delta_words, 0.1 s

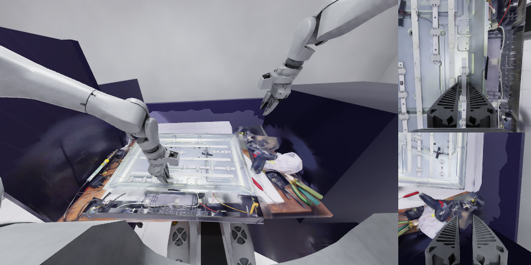R 356 219 604, 0 90 44, 0 -44 90, 38. L -195 494 385, -1 99 17, -6 17 -98, 23. Base. Camera 565, -2 50 87, 100 5 0

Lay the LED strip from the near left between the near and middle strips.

R right 0 tipaway 0 open 1 L right 1 up 2 tipaway 0 open 1 B500500500
